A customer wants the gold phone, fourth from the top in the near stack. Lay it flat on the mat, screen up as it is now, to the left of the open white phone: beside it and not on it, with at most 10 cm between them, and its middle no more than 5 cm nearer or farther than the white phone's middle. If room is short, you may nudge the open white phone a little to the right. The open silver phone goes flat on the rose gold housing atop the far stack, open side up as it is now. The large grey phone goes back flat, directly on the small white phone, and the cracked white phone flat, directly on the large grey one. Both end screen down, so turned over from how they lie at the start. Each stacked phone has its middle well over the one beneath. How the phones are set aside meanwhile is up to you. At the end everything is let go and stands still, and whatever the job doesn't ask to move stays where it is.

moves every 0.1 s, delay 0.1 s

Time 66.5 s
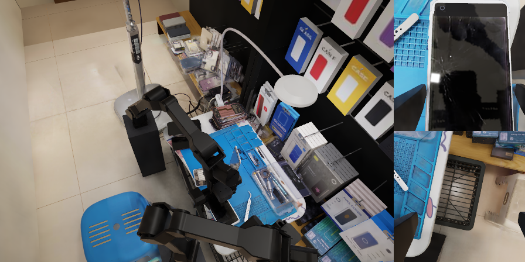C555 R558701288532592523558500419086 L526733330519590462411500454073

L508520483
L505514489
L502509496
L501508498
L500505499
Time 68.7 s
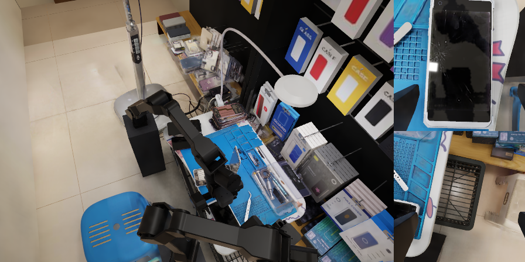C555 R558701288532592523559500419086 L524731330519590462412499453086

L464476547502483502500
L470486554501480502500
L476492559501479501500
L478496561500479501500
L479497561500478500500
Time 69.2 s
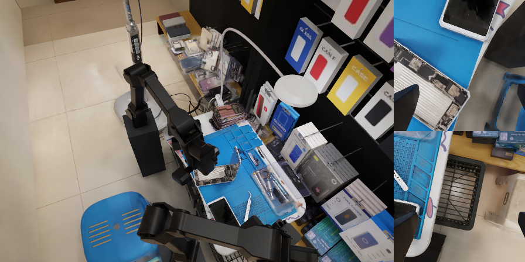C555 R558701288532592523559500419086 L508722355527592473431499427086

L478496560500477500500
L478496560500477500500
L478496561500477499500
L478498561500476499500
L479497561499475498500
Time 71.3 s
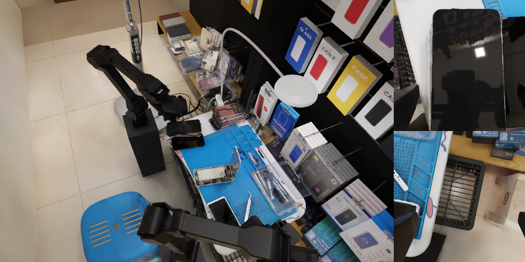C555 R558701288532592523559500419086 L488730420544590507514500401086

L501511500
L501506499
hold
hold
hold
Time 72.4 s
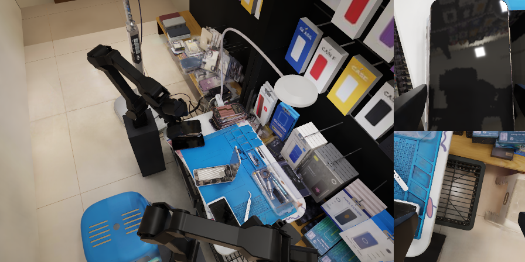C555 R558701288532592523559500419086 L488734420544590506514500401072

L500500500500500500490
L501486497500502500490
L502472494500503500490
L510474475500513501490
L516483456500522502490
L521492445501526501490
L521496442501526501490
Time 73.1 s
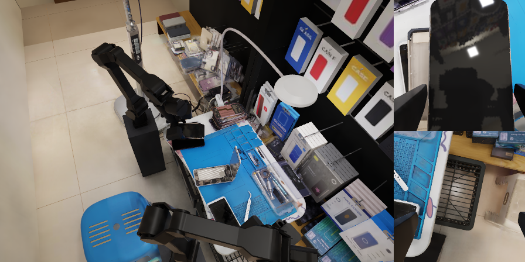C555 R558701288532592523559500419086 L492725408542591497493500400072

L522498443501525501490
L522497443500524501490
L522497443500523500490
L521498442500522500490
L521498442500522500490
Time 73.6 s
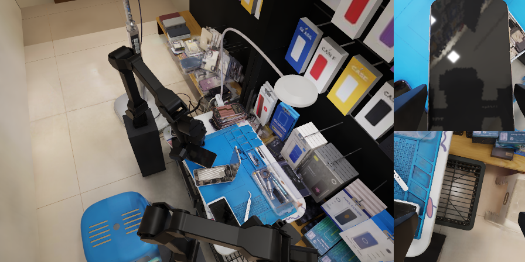C555 R558701288532592523559500419086 L503725379535592482453500412072

L521497442499521499490
L522498443499521499490
L522499443499521498490
L525502444499520498490
L527505447499518498490
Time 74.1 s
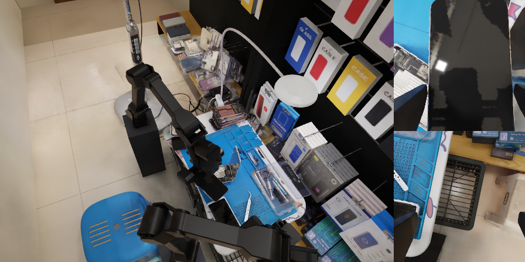C555 R558701288532592523559500419086 L515726350526591469424499435072

L528507449498517498490
L529509451498516497490
L523515462499511498490
L515521471499506499490
L508519483
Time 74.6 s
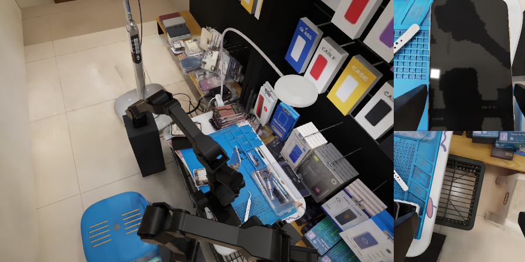C555 R558701288532592523559500419086 L528733328519590461410500456072

L504514491
L503509497
L502508498
L500505499
hold
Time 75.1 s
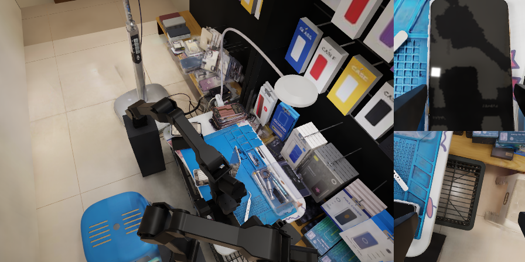C555 R558701288532592523559500419086 L529739324519590460410500457072

hold
hold
hold
L500500501500499500515
L500500501500500500515
L497486505500500500512
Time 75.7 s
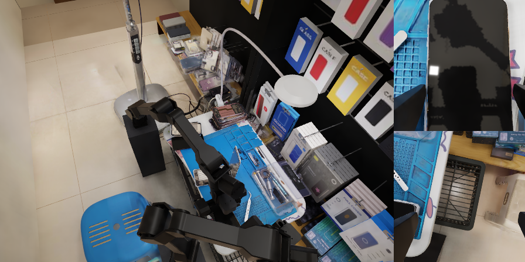C555 R558701288532592523559500419086 L529740324519590460410500457081

L493471510500499500500
L479465521501495501500
L468467531501491501500
L463478542501487501500
L465484549501485501500
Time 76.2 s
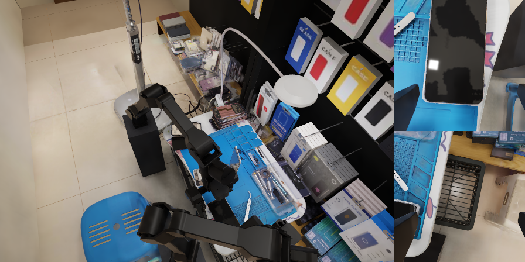C555 R558701288532592523559500419086 L519726334521590463414499449086

L471492555501482501500
L477497559501481501500
L479499560500480500500
L478500561500480500500
L478500561500479500500
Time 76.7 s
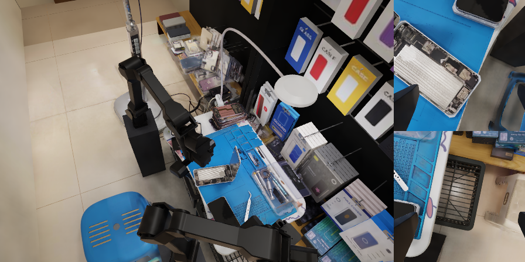C555 R558701288532592523559500419086 L506722362531591473434501425086

L479500560499479500500
L479500561499478499500
L478501561499478499500
L478501561499477498495
L478501561499476498495
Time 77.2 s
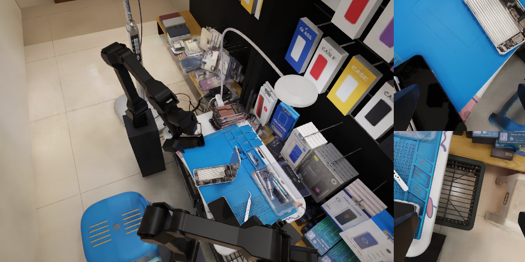C555 R558701288532592523559500419086 L495721393541590486466501406085

L479500558499476498500
L480500555499476498500
L486500541499481498500
L490500528499486498500
L495500513499493499500
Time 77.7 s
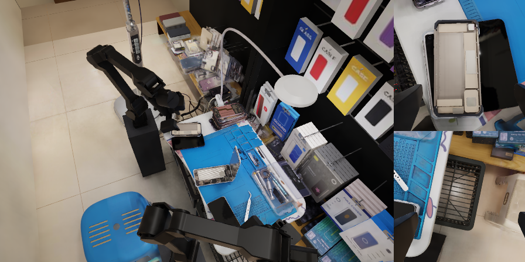C555 R558701288532592523559500419086 L485721418546589502503501400080

L498500505
L500500500
hold
hold
L505511500500501499500
L509522499500502500500
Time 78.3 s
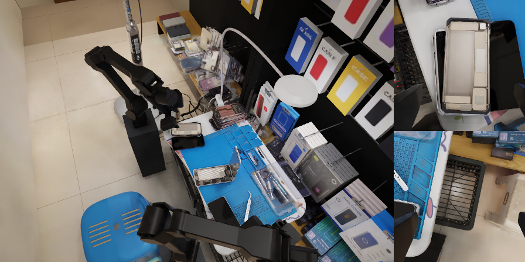C555 R558701288532592523559500419086 L485721420547588503507500400080

L510527499501503500500
L510524499
L506519499
L503513500
L501511500
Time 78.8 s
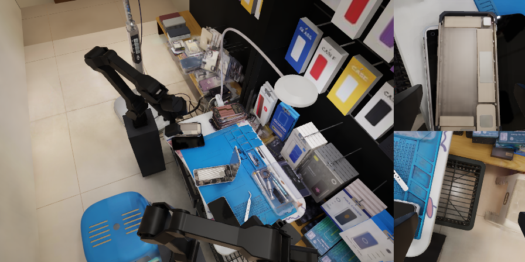C555 R558701288532592523559500419086 L488732420548588502505500400080

L500512500
L500508500
L500503499
hold
hold
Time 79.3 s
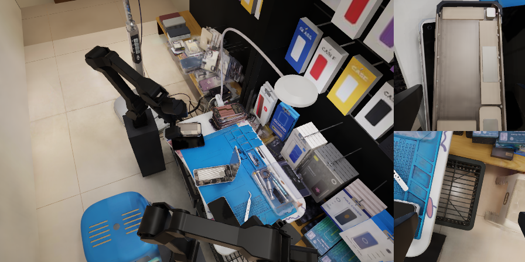C555 R558701288532592523559500419086 L488736420547588502504500400080

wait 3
L500499500500501500469
L500500500500501500469
L500500501500500500481
L500500500500500500490
L500500500500500500490
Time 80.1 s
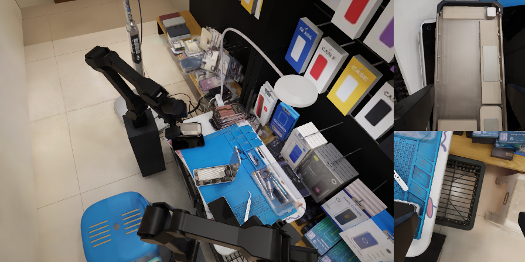C555 R558701288532592523559500419086 L488736420547588502504500400059

L500500500500500500490
L500485500
L499471500
L511461505500497500490
L521461510500493500490
L539474517500489500490
L550489522500487501490
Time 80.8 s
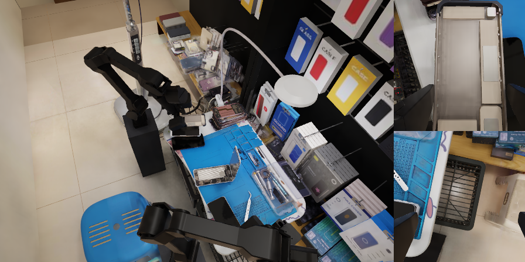C555 R558701288532592523559500419086 L494722422546588505511500401059

L556497525500488502490
L558496524499491501490
L557497524500494501490
L557497524500495501490
L548503520500497501490
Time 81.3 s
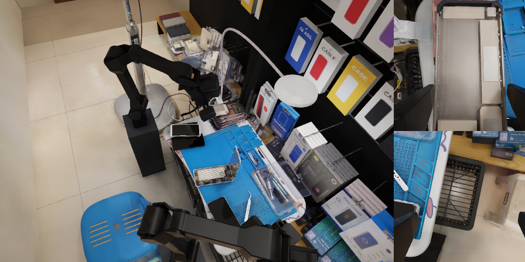C555 R558701288532592523559500419086 L522720434542590512527500404059

L538508516
L520512508
L507513503
L501512500
L501510501
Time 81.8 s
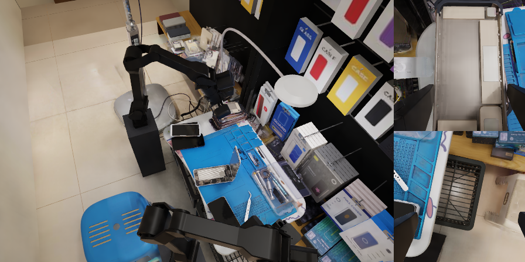C555 R558701288532592523559500419086 L534725439541590512529500404059

L501505500
hold
hold
hold
hold
R495503505499495501500 L500500500500499501517
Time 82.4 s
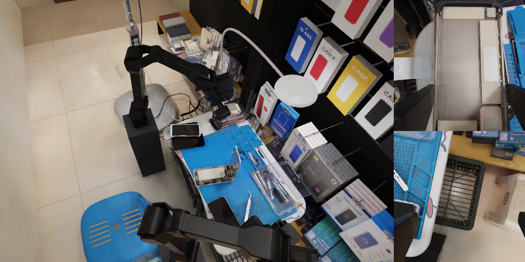C555 R558701288532592523559500419086 L534727439542590512529500404059

R491506509498490501500 L500500500500499501517
R484511518497479501500 L494488498500500500513
R478515524496471502500 L489477497
R475518528497466502500 L473480489499501501500
R474518528497464502500 L460491483498503503500
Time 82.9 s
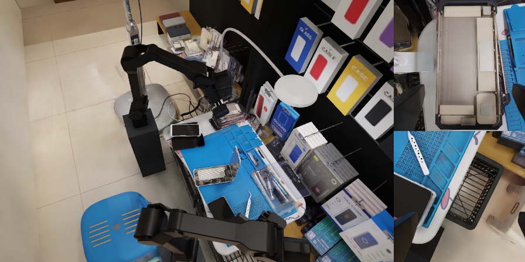C555 R551706295522593528581499441086 L531722438541590512528500404076

R474517528497464501500 L451499478498505504500
R475517527498464501500 L449502478499505503500
R476516526499464501500 L449503477499506503505
R476516525500463501500 L449503478499508504505
R479515523500466501500 L451502480500510503506
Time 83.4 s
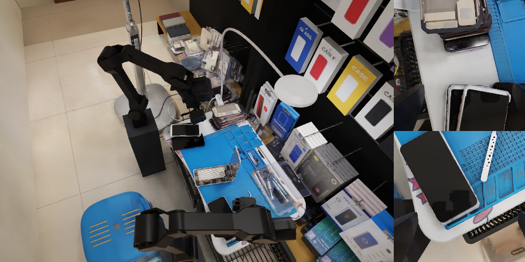C555 R539714309499594533600500501086 L506721427537593507519500402078

R481514521501469501500 L453502480500511503500
R486509515501477500500 L464502484500510503500
R490506510501484500500 L474501489500508502500
R495503504500492500500 L487500495500504501500
R499502501 L496499498
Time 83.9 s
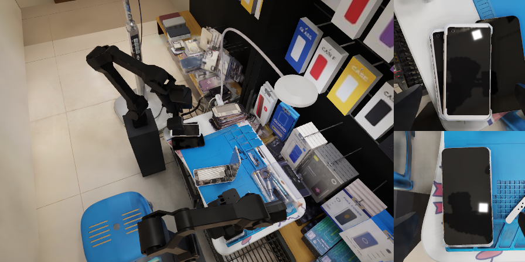C555 R531719317485594532591501541086 L488722420533594502503501400081

hold
hold
hold
hold
hold
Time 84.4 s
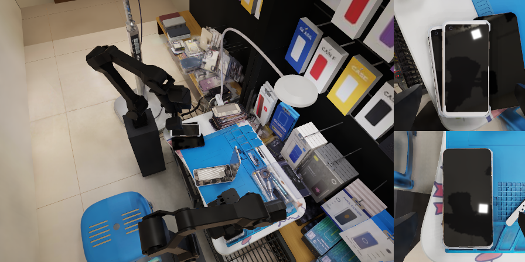C555 R531719317484594532591501542086 L488722420533594501503500400081

hold
R500514502 L503512500
R501528504 L507524500
R502536505499500499500 L507530500
R503536505 L507529499
R502528504 L504522499
R501519502499500500500 L502516500
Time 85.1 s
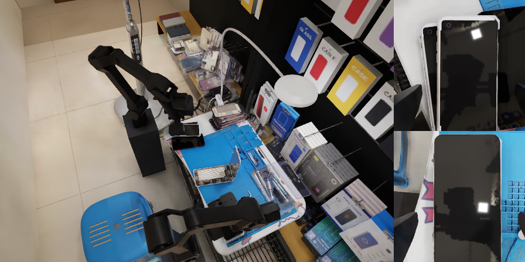C555 R531733319485594531590500543086 L490733420533594501504500400081

R501514500 L501512500
R501514500 L500513500
R501508500 L500508500
R500502500 L500503500
hold
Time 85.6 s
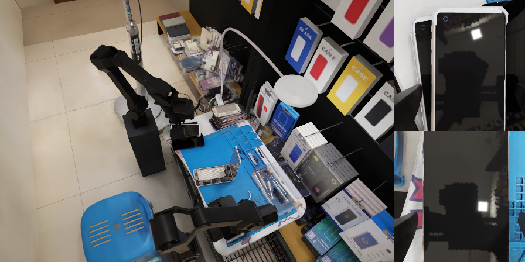C555 R532739319486594530590500543086 L491738420533594501504500400081

hold
hold
hold
hold
R501500500500500500474 L500500500500501500471
R501500500500500500474 L500500500500501500471
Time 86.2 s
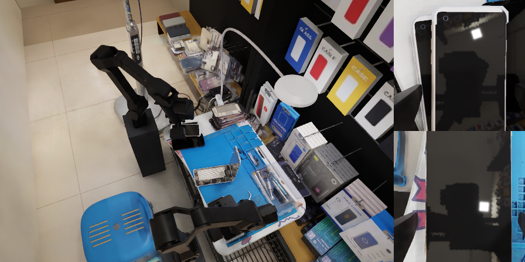C555 R531739319485594530590501543080 L491739420533594501503500400075

R500500500500500500487 L500500500500500500482
R499500500500500500490 L500500500500500500490
R500500500500500500490 L500500501500500500490
R499501500500500500490 L500500500500500500490
R499486501500502499490 L502487497
R498472502500504500490 L505474494
R496464509502514498490 L520478477
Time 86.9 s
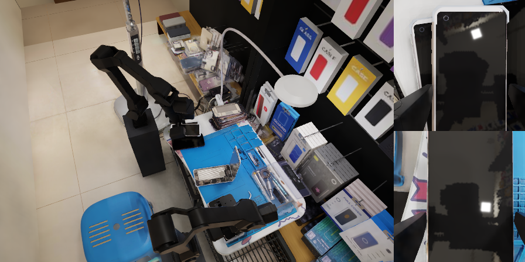C555 R532736319487595530591500542071 L491736419532595501502500400062

R492464514503523498490 L531490462499498500490
R491469518506528498490 L538496453499496500490
R490473519508529499490 L539497453499494499490
R489476519510529502490 L538498454499492499490
R490475520513529503490 L537499455499491499490
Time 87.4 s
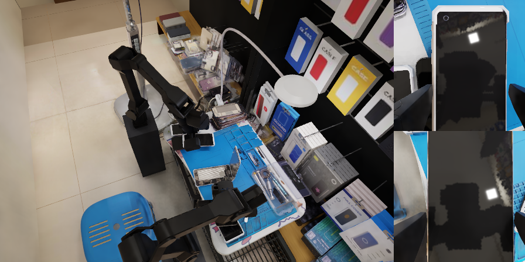C555 R527721326503592538600497501071 L507732400532595503508500400062

R490476519515528505490 L526510469500494499490
R490475520517526506490 L516522482500497499490
R490475519519526509490 L507522494
R489474519521525511490 L502515498
R490476518521522513490 L501510500
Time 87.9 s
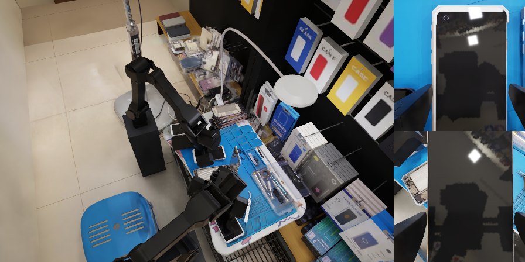C555 R523709336517581556588513455071 L516740389533594505516500401062

R491478517520519514490 L501509500
R493483513515514511490 L501504499
R494488509511509509490
R498494504506504504490
R500497502
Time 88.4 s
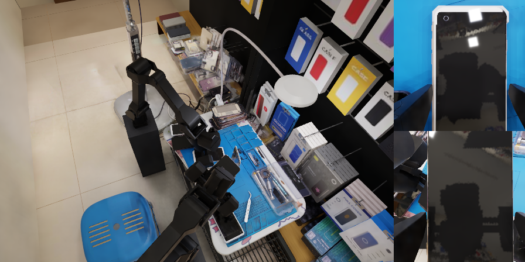C555 R519701342521568570569540440071 L516742389533594505516500401062

R500498501
R500498500
hold
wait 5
L500499500500500500514
L500499501500500501511
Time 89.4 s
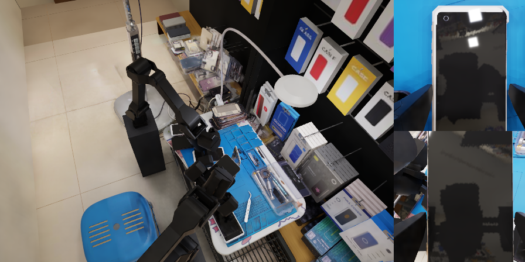C555 R519701342522567571568542440071 L516742389533594505516500401063

L498485500499499500507
L495471499497498499495
R497498504504502504490 L488457499487493494500
R494496508507504507490 L483451500478488491500
R489493516514507514490 L481456500471486490500
